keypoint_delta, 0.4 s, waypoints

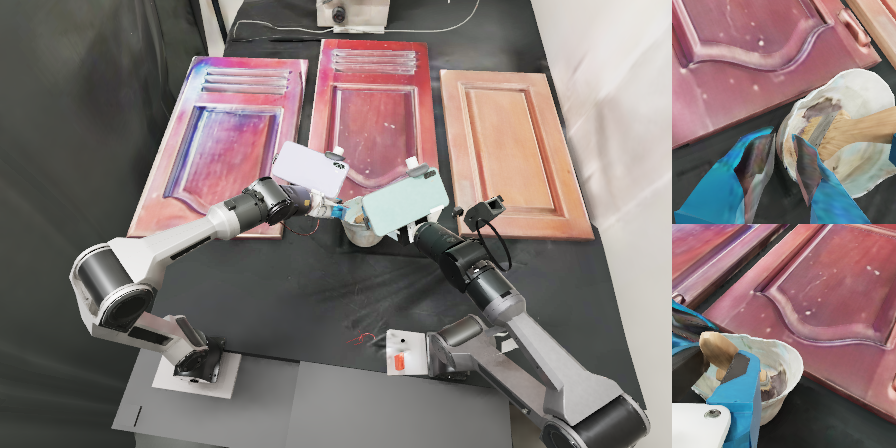R 82 722 442, -35 58 74, 91 0 42, 25. L 12 782 481, 44 77 46, 84 -19 -50, 8. Camera 883, -1 88 48, 100 1 0

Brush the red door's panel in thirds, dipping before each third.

R500508501524504508478504487 L500500500496501502504499498
